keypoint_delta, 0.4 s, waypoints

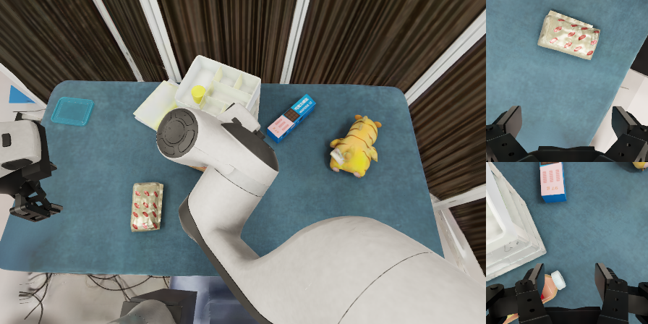R -9 611 268, 25 92 31, 64 8 -76, 49. L -388 512 145, -1 100 2, 36 2 -93, 85. Camera 850, -1 93 37, 100 1 0

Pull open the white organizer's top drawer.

R439523533496495508508493520 L501500500501500500503500500
